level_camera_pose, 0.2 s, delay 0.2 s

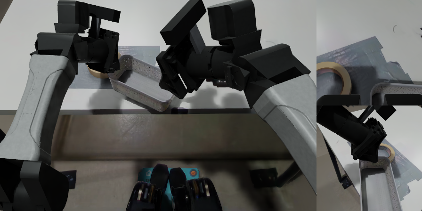R 17 436 382, -70 50 51, 56 -6 83, 48. L -126 526 503, 39 65 65, 89 -8 -46, 3. Camera 611, -2 81 58, 100 2 0
R504609345430550551556494583048 L469631376539565565589492454003

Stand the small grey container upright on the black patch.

L469631377540563566589492454000
